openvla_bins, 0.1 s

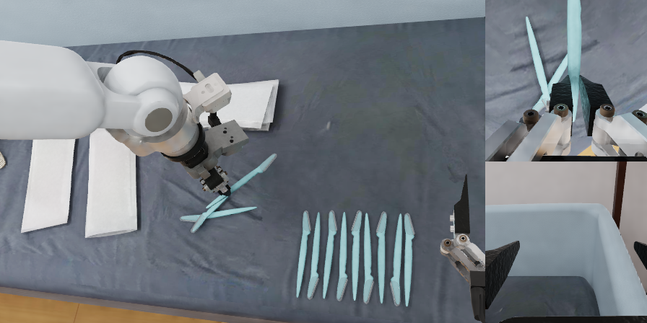R 254 13 476, 13 -91 39, 95 0 -31, 97. L -28 50 894, 32 45 84, 51 67 -55, 9. Camera 858, -30 -44 -84

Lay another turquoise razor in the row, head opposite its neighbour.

128 128 128 128 128 128 255 129 128 125 134 137 147 0
